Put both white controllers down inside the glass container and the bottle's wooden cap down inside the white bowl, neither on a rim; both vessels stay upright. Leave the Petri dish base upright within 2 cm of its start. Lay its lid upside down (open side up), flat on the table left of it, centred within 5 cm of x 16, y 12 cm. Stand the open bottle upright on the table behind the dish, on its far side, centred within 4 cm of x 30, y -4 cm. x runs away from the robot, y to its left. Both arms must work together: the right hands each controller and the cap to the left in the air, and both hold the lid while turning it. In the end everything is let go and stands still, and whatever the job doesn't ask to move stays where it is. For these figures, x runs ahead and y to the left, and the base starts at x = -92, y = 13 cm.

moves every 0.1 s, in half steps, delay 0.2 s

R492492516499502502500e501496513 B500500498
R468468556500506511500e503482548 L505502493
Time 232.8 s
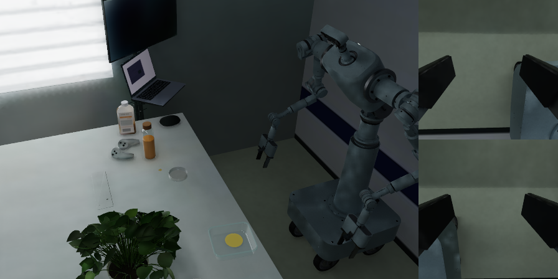C534 R588906776476597492464498593088e679791817 L677908593477597494465498594088e767786619 E500539

R440436604499510519500e502464591 L505502493
R422402633497512525500e500440626 L503500497
R408366636497508531500e493416649 L503500497
R407336612494502534500e482392658 L504502495
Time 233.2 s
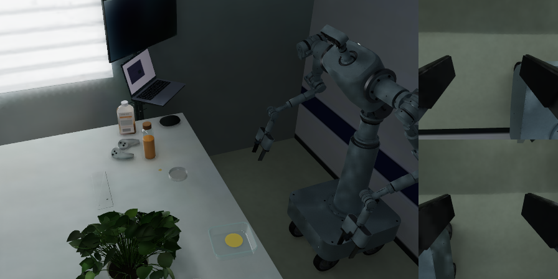C534 R574890798461592493472495596088e677780836 L677908593477597493465498594088e767786619 E500539

R415318573489496530500e468372654
R433314524485488524500e452358640
R455324477480482518500e441356619
R482350444479480509500e433364593
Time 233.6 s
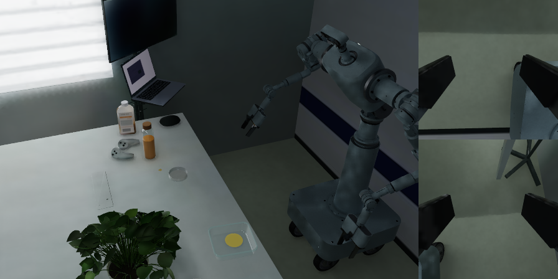C534 R558856810444581484470498595088e672760862 L677908593477597494465498594088e767786619 E500539

R502380432482482504500e434384567
R510414438485484501500e445412544
R512452457492490499500e466448523
R506482483e486480508
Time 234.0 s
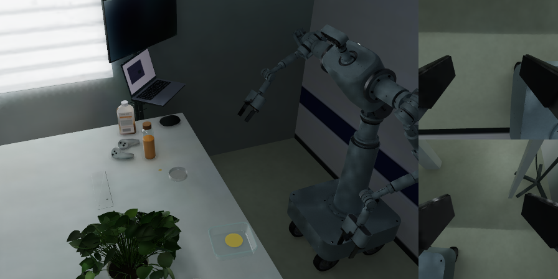C534 R556829797443575465458510590088e661737878 L677908593477597494465498594088e767786619 E500539

R502494494
R501498496
R501498496
R501496496
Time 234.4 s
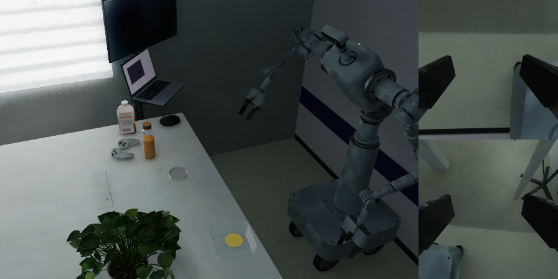C534 R557827795444574464457511590088e656731880 L677908593477597494465498594088e767786619 E500539

R501496496
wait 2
R493494508e492490504
R472482528506502500500e474468512
R448464549513504500500e449444517
R424440555514504503500e427422518
R405420548516506504500e405404514
R392406526516504504500e382394501
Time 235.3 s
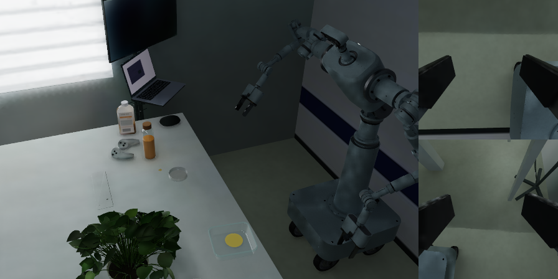C534 R546819804442576470460505591088e646720882 L677908593477597494465498594088e766786619 E500539

R383394488512500507500e365392484
R384392444510498508500e353398465
R403406400507496505500e347412446
R410400367502494507500e353424429
